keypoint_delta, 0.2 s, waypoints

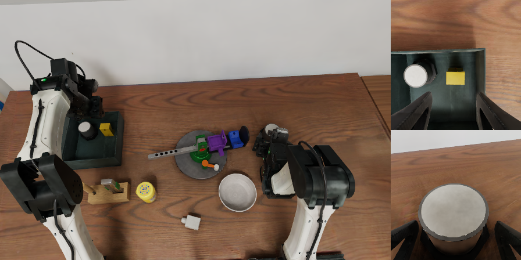R 287 783 400, 23 35 91, 97 -1 -24, 82. L -351 663 434, -1 95 32, 100 0 3, 49. Camera 819, -1 88 48, 100 1 0

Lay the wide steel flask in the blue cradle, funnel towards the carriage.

R502500511503499499494499503 L500500500496500500505500500
